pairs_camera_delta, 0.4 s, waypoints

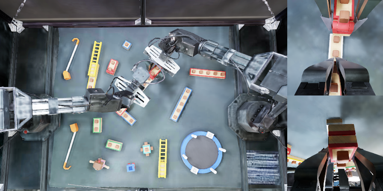R 38 -88 798, -30 47 83, 75 65 -10, 31. L -11 -42 808, 37 -32 87, 79 60 -11, 0. Camera 853, -1 -11 -99

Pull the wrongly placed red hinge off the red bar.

R: position x=+0 y=-4 z=-2 rotation rx=+0.4 ry=-0.2 rz=+0.6 grip=-31 | L: position x=-1 y=+4 z=-16 rotation rx=+0.6 ry=+1.5 rz=+1.2
